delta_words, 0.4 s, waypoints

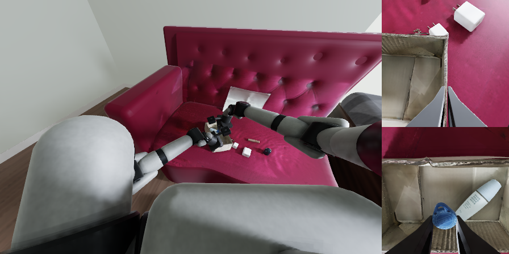R 189 547 495, -16 99 -2, -16 0 99, 26. L 180 558 387, 69 71 16, 22 0 -98, 3. Base. Camera 634, 0 72 69, 100 0 0

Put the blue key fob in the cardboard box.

R left 9 down 30 near 5 ccw 1 close 26 L left 2 down 2 near 1 tipaway 0 close 3 B500500500
